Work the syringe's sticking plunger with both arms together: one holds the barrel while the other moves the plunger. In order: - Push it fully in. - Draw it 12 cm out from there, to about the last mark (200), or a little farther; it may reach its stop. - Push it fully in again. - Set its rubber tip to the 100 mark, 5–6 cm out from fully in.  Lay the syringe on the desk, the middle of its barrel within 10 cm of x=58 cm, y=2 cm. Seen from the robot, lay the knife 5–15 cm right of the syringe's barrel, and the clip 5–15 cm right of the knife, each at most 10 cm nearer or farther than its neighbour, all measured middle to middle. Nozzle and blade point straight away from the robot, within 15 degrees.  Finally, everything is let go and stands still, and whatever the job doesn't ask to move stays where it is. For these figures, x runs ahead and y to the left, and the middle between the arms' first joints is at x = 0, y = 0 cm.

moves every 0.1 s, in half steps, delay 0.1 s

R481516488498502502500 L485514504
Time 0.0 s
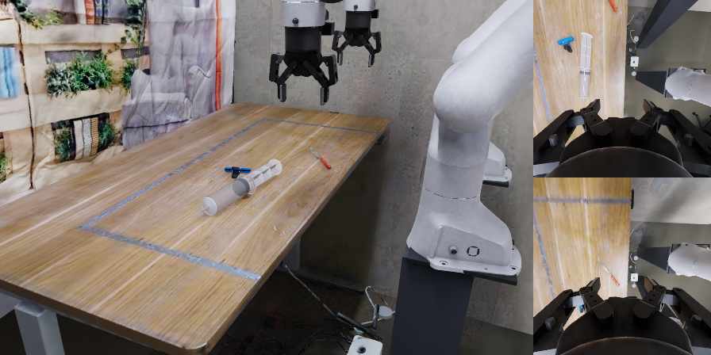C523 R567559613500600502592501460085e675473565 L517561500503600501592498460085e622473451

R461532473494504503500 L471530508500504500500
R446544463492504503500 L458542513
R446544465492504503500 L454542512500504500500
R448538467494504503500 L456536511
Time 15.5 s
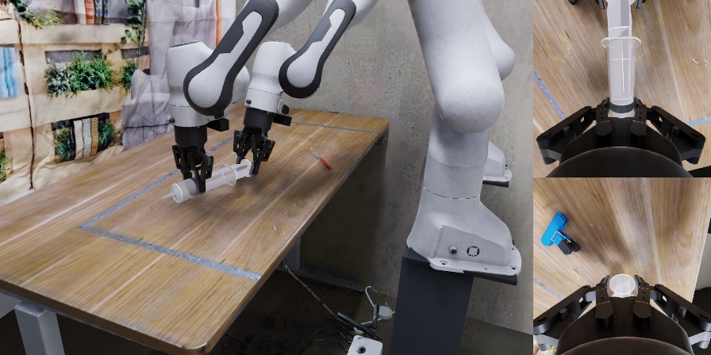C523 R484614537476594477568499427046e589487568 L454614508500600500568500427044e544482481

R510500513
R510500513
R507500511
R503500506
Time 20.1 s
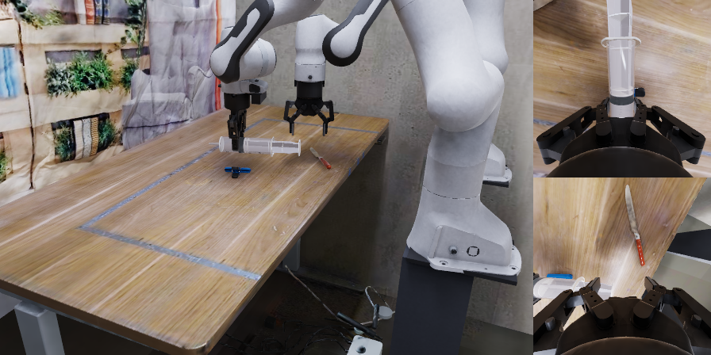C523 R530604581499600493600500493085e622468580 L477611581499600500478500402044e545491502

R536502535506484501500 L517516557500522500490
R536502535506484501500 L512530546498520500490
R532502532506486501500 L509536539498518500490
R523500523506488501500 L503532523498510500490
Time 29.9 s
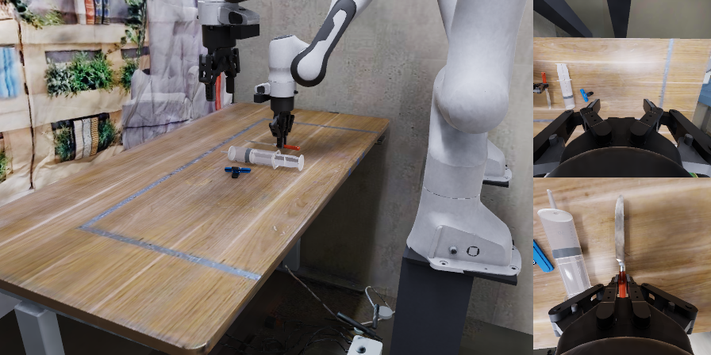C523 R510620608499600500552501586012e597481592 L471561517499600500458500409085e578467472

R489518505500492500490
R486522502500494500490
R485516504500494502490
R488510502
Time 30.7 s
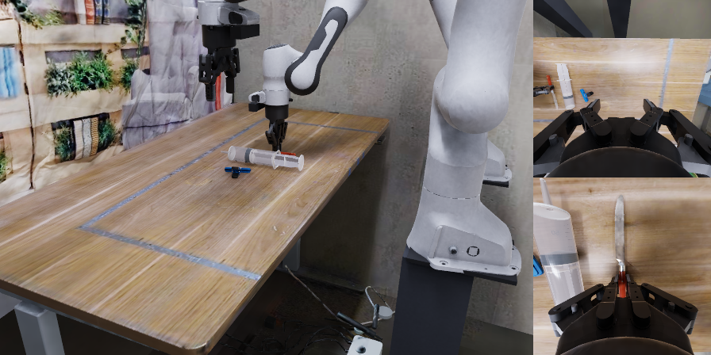C523 R507627610500600500544500590012e591486594 L471561517499600500458500409085e578467472

R494502501
R500500500500500500490
hold
R500498500
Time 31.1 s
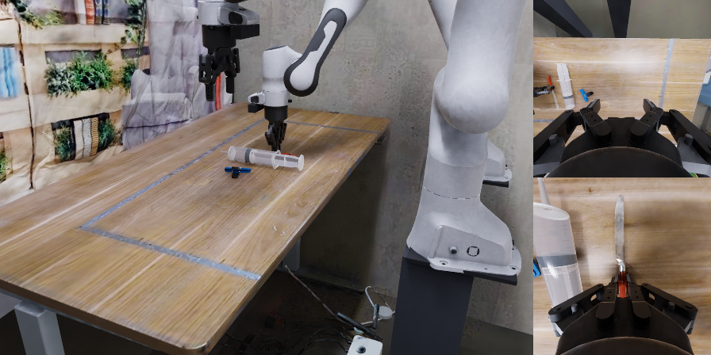C523 R507628610500600500543500590012e591487595 L471561517499600500458500409085e578467472

hold
hold
R500498500500498500534
R500498500500498500534
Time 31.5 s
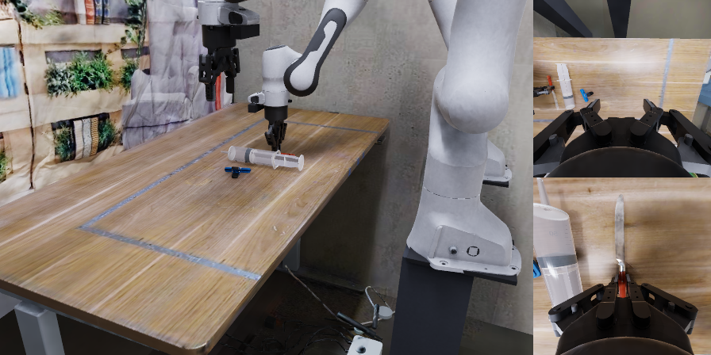C523 R507628610500600500543500590013e591487595 L471561517499600500458500409085e578467472

R500498500500500500533
R498498498500500500523
R498498498500500500513
R498496498
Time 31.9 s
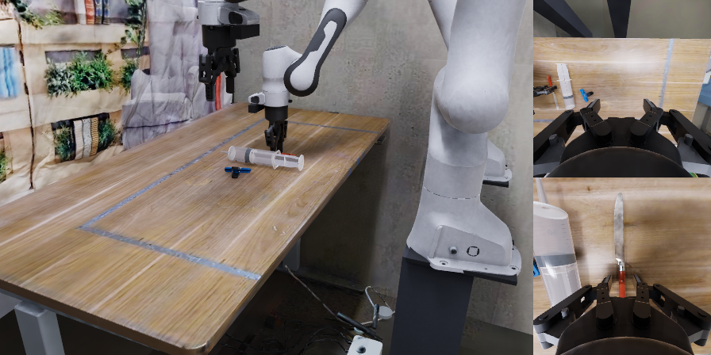C523 R507628610501600500543500590044e591487595 L471561517499600500458500409085e578467472

R496496499
R496496499
R496496499
R498496500
R498496500
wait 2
R498472498500506502500
R498446498500512502500
R499414494500520500500
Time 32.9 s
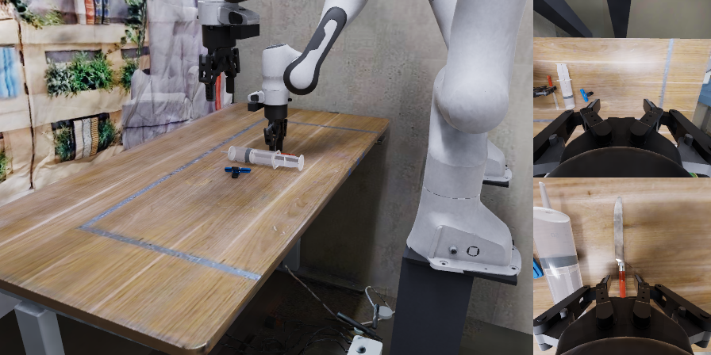C523 R507625610500600500546500589045e592485594 L471561517499600500458500409085e578467472

R499402492500526498500
R487424476500532500539
R477450463500536500539
R468484452500536500536
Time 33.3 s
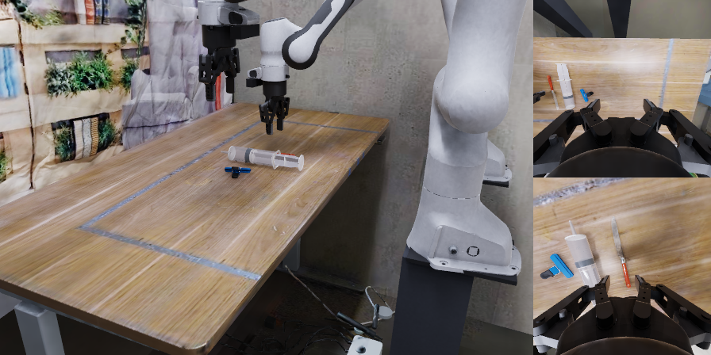C523 R505607607500600500563500578053e600479590 L471561517499600500458500409085e578467472

R464492451500536500527
R462496451500538500517
R462500451500538500508
R460502449500536500500
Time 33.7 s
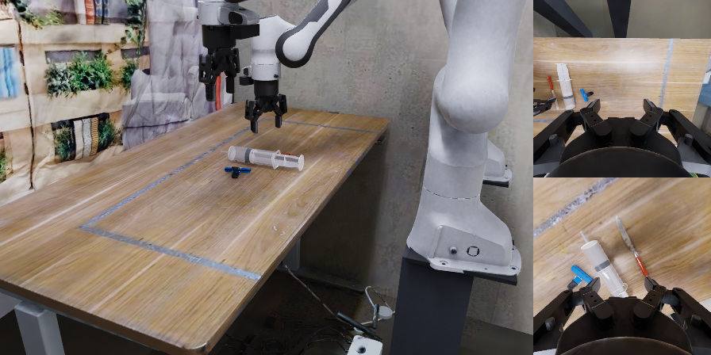C523 R497605597500600500582500557085e597480587 L471561517499600500458500409085e578467472

R460502449500536500500
R462500449500538500500
R460500449500538500500
R462500449500536500500
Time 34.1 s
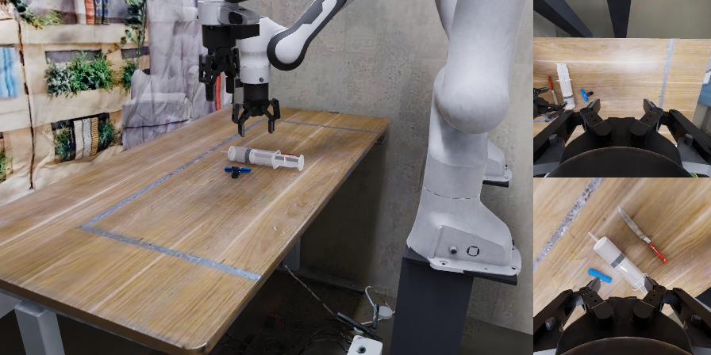C523 R490606586499600500594501533085e593483583 L471561517499600500458500409085e578467472

R460500449502536500500
R464500453502534500500
R469500460500528498500
R475502473500524498500
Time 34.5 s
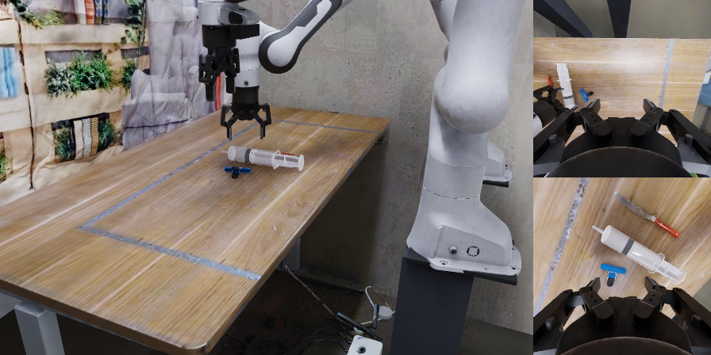C523 R482606575499600501600501508085e588487578 L471561517499600500458500409085e578467472

R485500488500512500500
R490500487500510500500
R490500485500512500500
R486500482500512500500
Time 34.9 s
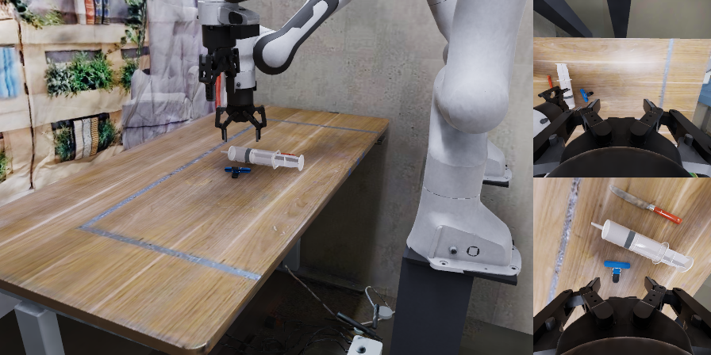C523 R479606572500600501600500497085e586489577 L471561517499600500458500409085e578467472

R488500484500510500500
R491500489500508500500
R489500491500508500500
R490500487500508500500
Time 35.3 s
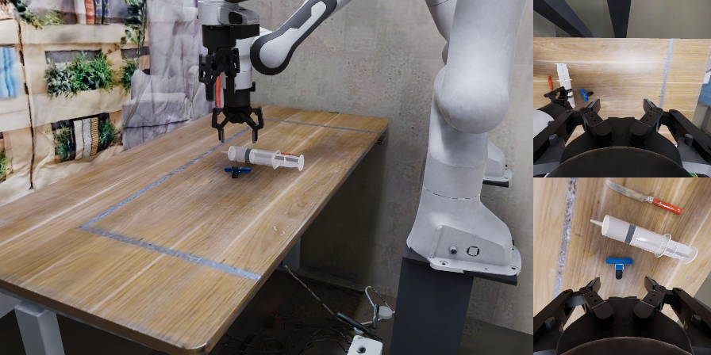C523 R477606569500600501600500490085e585491575 L471561517499600500458500409085e578467472

R491500489500508500500
R495500495
hold
hold
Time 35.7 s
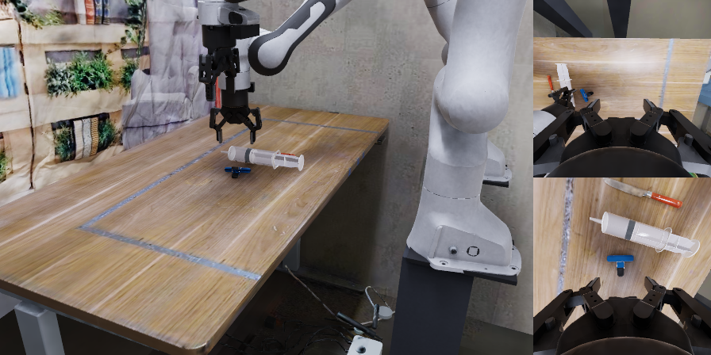C523 R476606567500600501599500486085e584492574 L471561517499600500458500409085e578467472

hold
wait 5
R500520500500500500461
R498540500500500500461
R496560501500500502464
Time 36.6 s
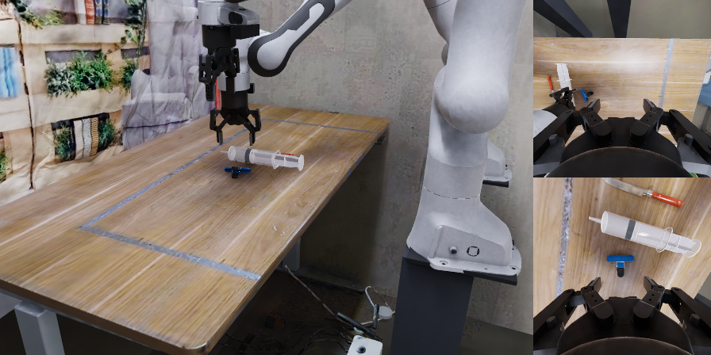C523 R476608567500600501599500486076e583493574 L471561517499600500458500409085e578467472

R494558501500500502474
R496546501500500500485
R498522502500500500494
R496518501
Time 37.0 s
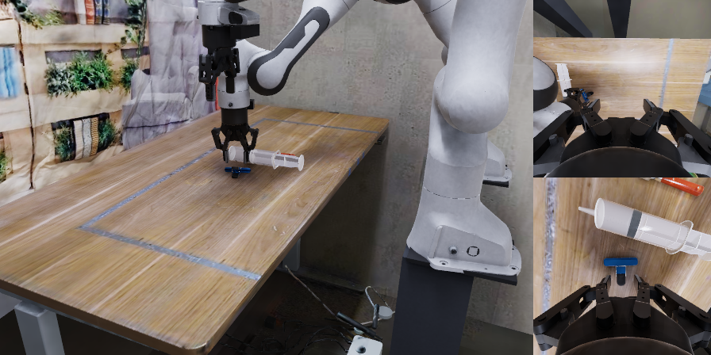C523 R476619568500600501599500486046e579498574 L471561517499600500458500409085e578467472

R498520502
R498528502
R496524501
R496514499
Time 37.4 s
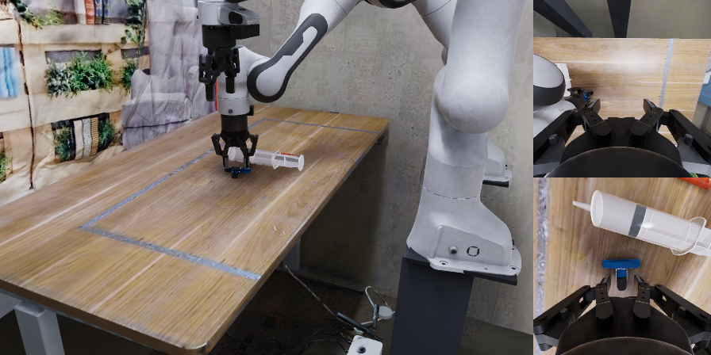C523 R475624568500600501599500486046e577500574 L471561517499600500458500409085e578467472

R498510500
R498514500
R498516500
R498512500
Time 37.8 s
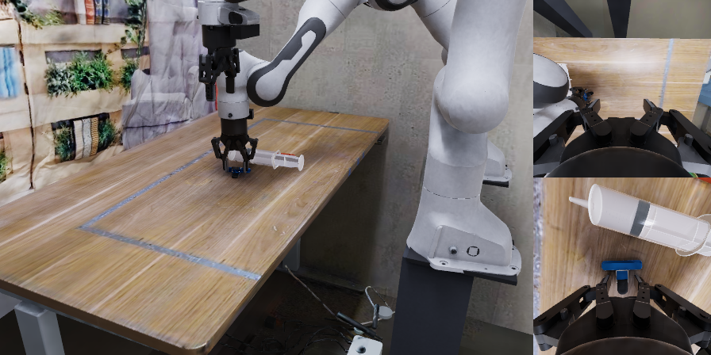C523 R475626568500600501599500486046e576501574 L471561517499600500458500409085e578467472

R498504500500498502460
R498500500500498502460
R500500500500500500460
R502500500500500500468
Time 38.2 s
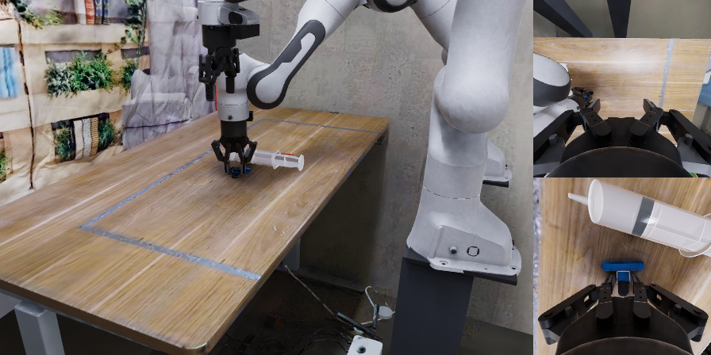C523 R475627568500600501599500487027e576502574 L471561517499600500458500409085e578467472

R500500500500500500478
R500500500500500500480
R500500500500500500480
R500500500500500500480
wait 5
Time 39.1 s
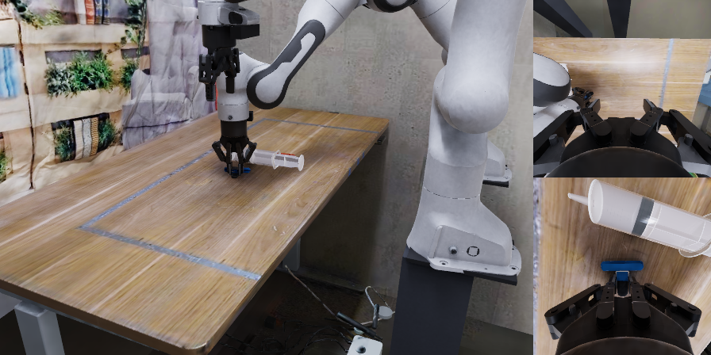C523 R475627568500600501599500487020e576502574 L471561517499600500458500409085e578467472

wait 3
R500476500
R500450500
R502416502
R505402505
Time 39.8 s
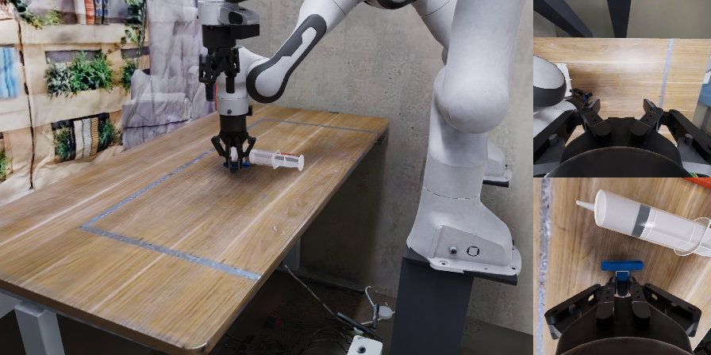C523 R474621568500600501599500487020e578499574 L471561517499600500458500409085e578467472

R519430529
R528462550
R533486561
R529490560
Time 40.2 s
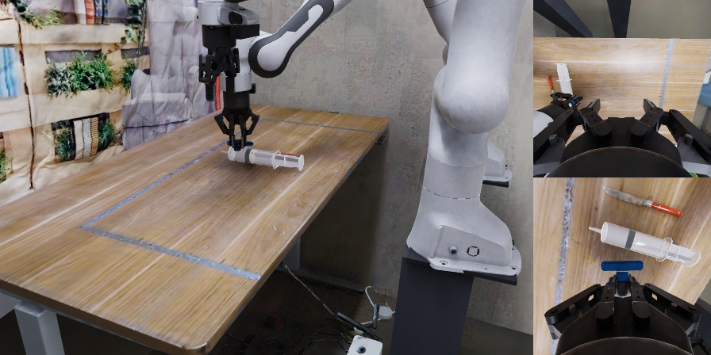C523 R478608575501600501599500486020e584491577 L471561517499600500458500409085e578467472

R529492556
R532500563
R521502541
R519498539
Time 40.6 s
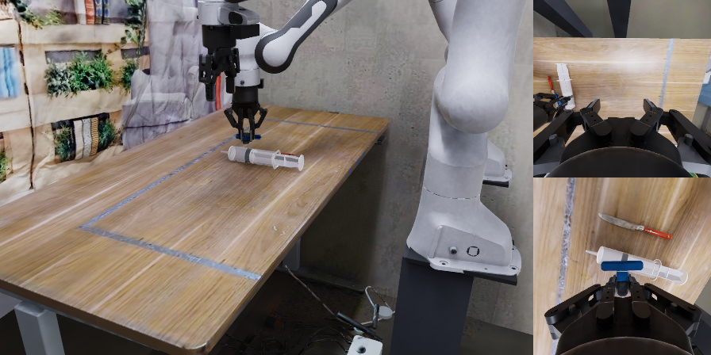C523 R484607588500600501599500486020e588487581 L471561517499600500458500409085e578467472

R522496545
R534498569
R522498547
R520498535
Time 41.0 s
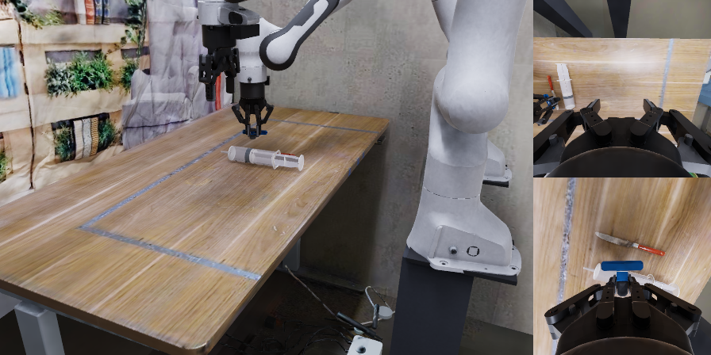C523 R488607599500600501599500486020e591485585 L471561517499600500458500409085e578467472

R521500539
R534500569
R522496549
R519496537
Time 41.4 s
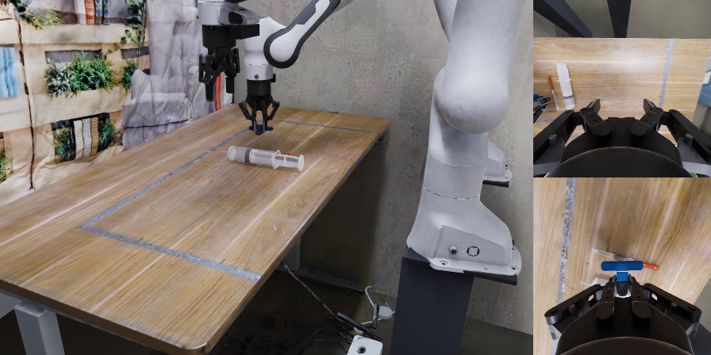C523 R493607609500600501599500486020e593483588 L471561517499600500458500409085e578467472

R521498539
R534500567
R522498549
R518504537
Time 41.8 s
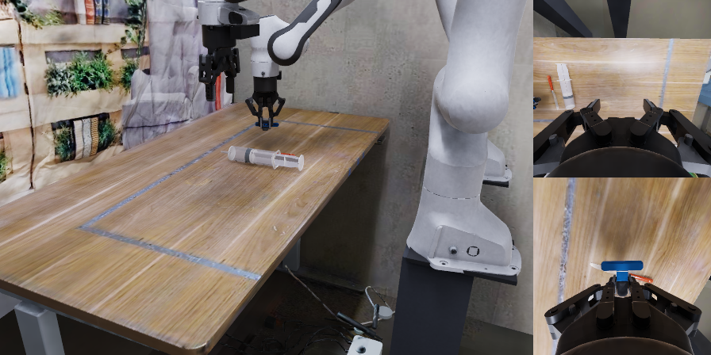C523 R498606620500600501599500486020e595482591 L471561517499600500458500409085e578467472

R521510541
R532514567
R527534558
R512550530
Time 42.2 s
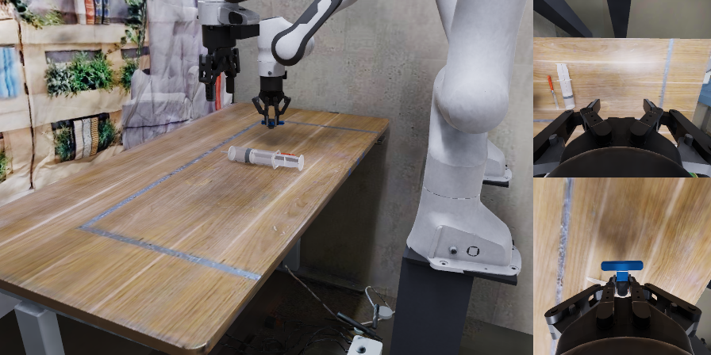C523 R503609630501600501599500486020e596482594 L471561517499600500458500409085e578467472

R506556515
R504532513
R503518510
R500520502
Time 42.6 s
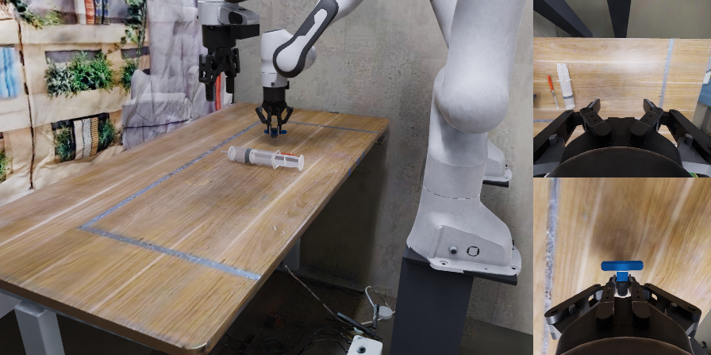C523 R505618634500600501599500486020e592486596 L471561517499600500458500409085e578467472

R500530500
R499526504
R499516504
R499512504
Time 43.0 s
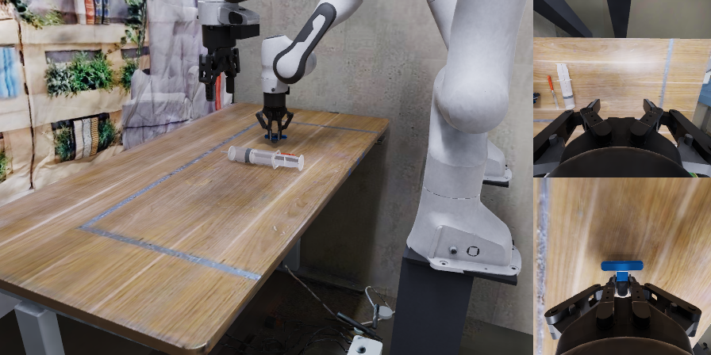C523 R506623635500600501599500486020e590488597 L471561517499600500458500409085e578467472

R500514502
R500516502
R498514502
R498510502
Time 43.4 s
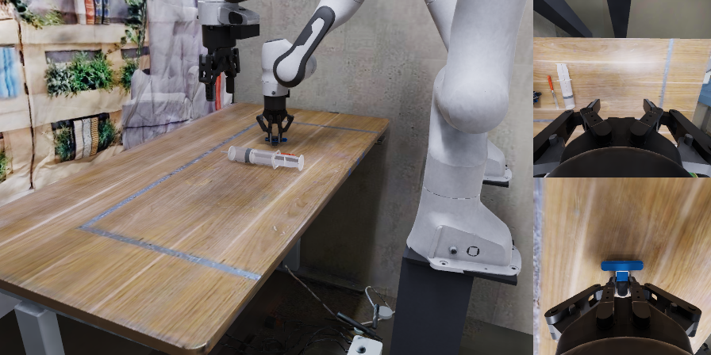C523 R506626635500600501599500487020e589489598 L471561517499600500458500409085e578467472

R498504502
hold
hold
hold
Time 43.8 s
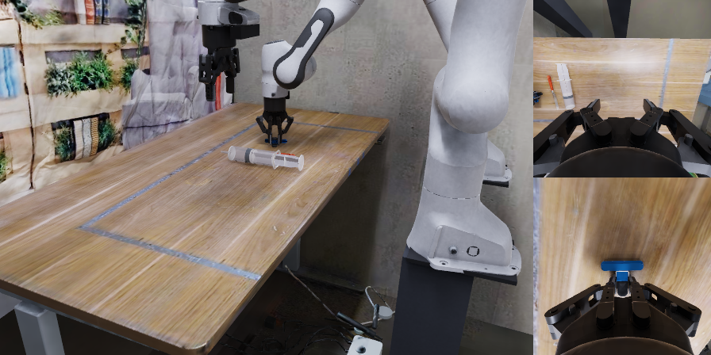C523 R506627635500600501599500487020e589490598 L471561517499600500458500409085e578467472

R500498500500500502526
R500498500500500500526
R502500498500500500526
R502500498500500500517
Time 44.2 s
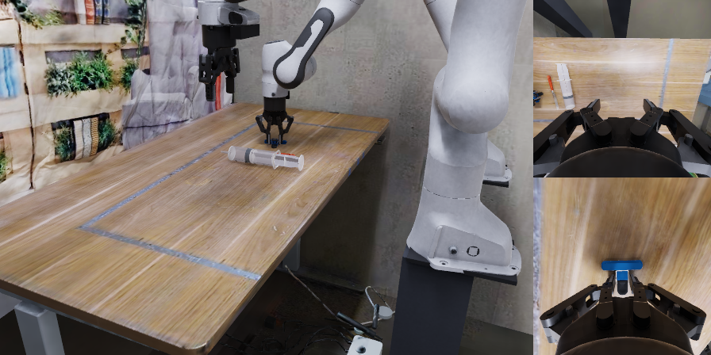C523 R505626635500600501599500487033e589490598 L471561517499600500458500409085e578467472

R502500500500500500508
hold
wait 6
R500478500
R500456500
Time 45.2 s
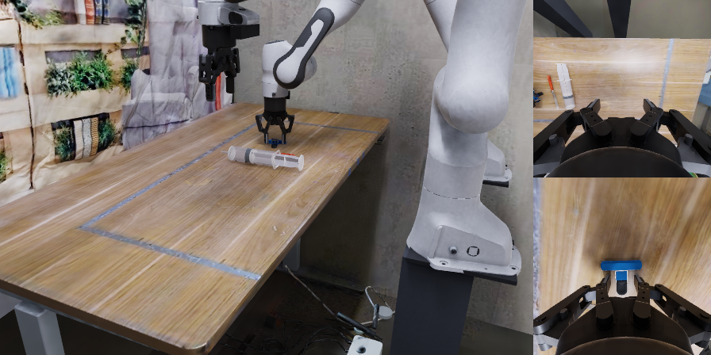C523 R506626635500600501599501487046e590489598 L471561517499600500458500409085e578467472

R502424498
R506412501
R514410500500500498539
R522412499500502498539
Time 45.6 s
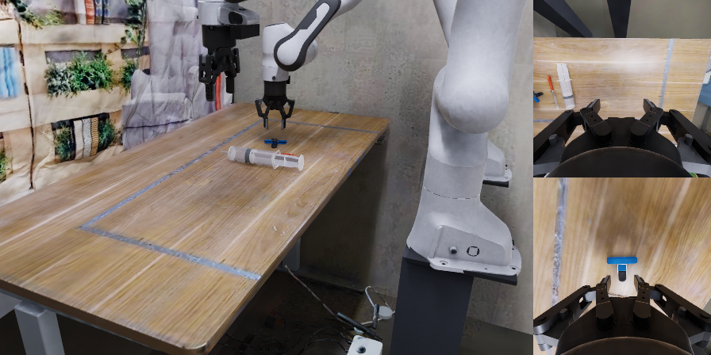C523 R506611635499600501599501487047e597483596 L471561517499600500458500409085e578467472

R530414500500502498536
R534414500502500498527
R536414501500500498517
R536414499500500500507
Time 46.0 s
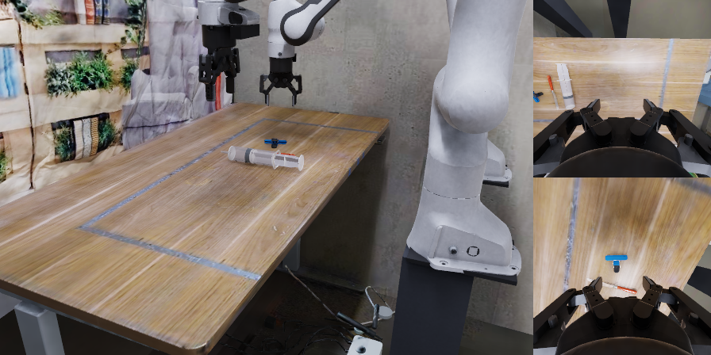C523 R511592635499600501599501486081e608475593 L471561517499600500458500409085e578467472

R522450501
R510486501
R500516502
R496508501
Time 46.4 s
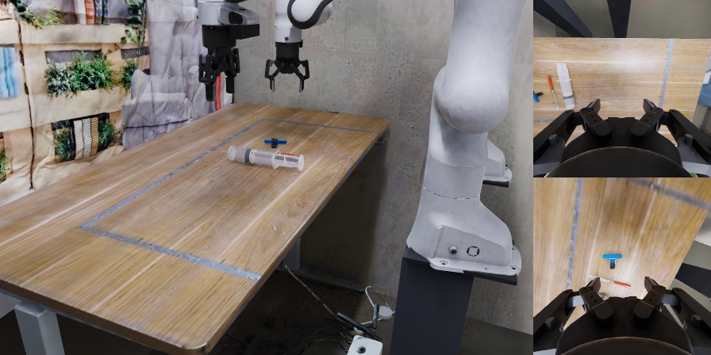C523 R515584635499600500599501486084e616471590 L471561517499600500458500409085e578467472

R498496502
hold
hold
hold
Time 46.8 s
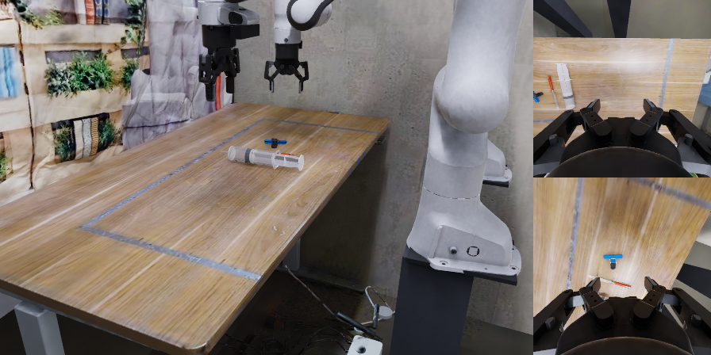C523 R515584635499600500599501487084e615471591 L471561517499600500458500409085e578467472

hold
hold
hold
hold
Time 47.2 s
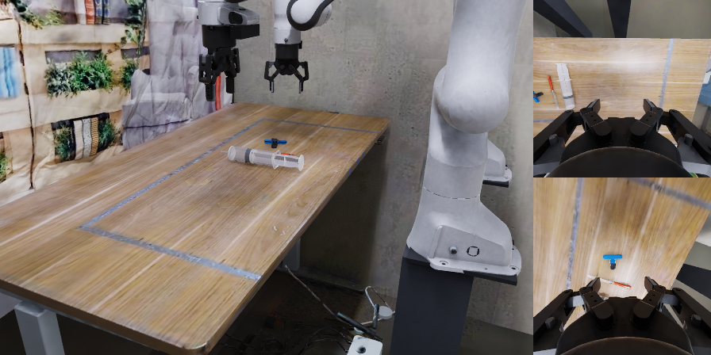C523 R515584635499600501599501487084e615471591 L471561517499600500458500409085e578467472

hold
hold
hold
hold
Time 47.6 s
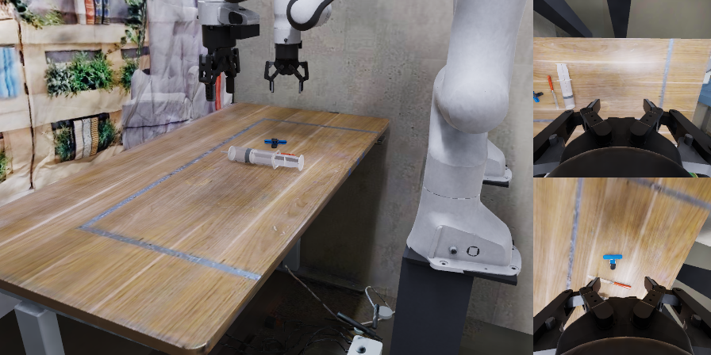C523 R515584635499600501599501486084e615471591 L471561517499600500458500409085e578467472

hold
hold
hold
hold
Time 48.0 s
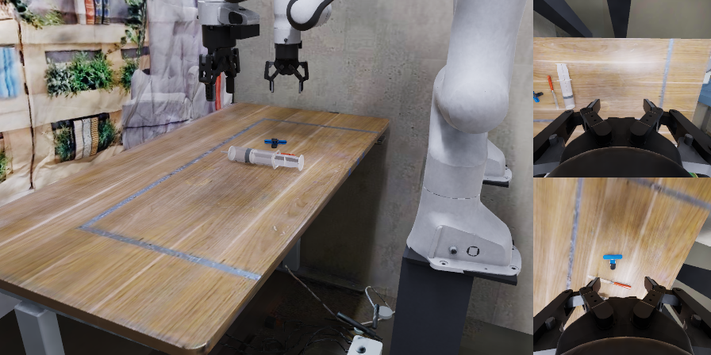C523 R515584635499600501599501486084e615471591 L471561517499600500458500409085e578467472

done
